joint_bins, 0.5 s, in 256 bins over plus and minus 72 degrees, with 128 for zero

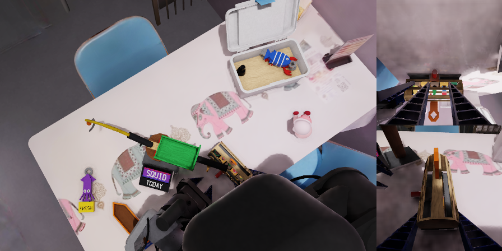R joints 55 -27 33 -113 -44 -21 -132, 122 -178 32, 86 14 -50, 16 -99 0, 64. L joints -11 33 -56 -126 26 60 -78, 173 -61 53, 12 -58 -81, 98 21 0, 35. Camera 174 7 1014, 20 -13 -97, -55 -83 0

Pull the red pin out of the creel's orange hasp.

128 128 128 128 129 128 129 124 124 120 124 135 125 130 129 86
